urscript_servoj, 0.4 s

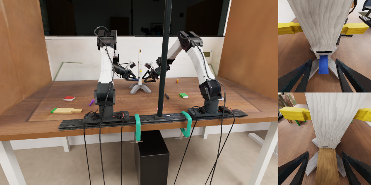R joints 15 130 91 -29 -58 -66, 430 10 85, -2 88 -47, 100 4 2, 80. L joints -4 131 96 -50 58 83, 433 81 93, 0 -86 -52, -100 -1 1, 59. Camera -597 174 378, 93 -11 -36, -12 -99 0
servoj([0.2596, 2.2743, 1.5937, -0.5039, -1.0207, -1.1591]) # right
rq_move(50) # right
servoj([-0.0646, 2.2803, 1.6747, -0.8772, 1.0191, 1.4569]) # left
rq_move(104) # left

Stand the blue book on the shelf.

servoj([0.1623, 2.2036, 1.6474, -0.6981, -1.0102, -1.2368]) # right
rq_move(79) # right
servoj([0.0290, 2.2905, 1.7830, -1.1166, 1.0221, 1.6364]) # left
